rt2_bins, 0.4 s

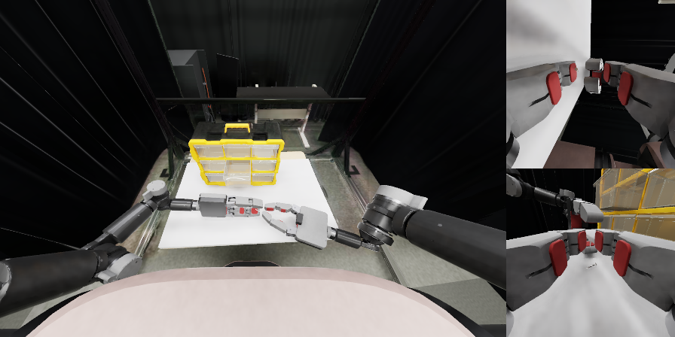R 361 -56 57, 37 93 -4, 93 -37 -1, 23. L 373 -34 57, 2 -99 -15, -1 -15 99, 60. Base. Camera 78 -1 669, 66 -1 -75, -1 -100 0

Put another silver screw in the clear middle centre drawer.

0 127 125 128 128 128 128 198 128 128 128 128 128 128 111 128 128 128
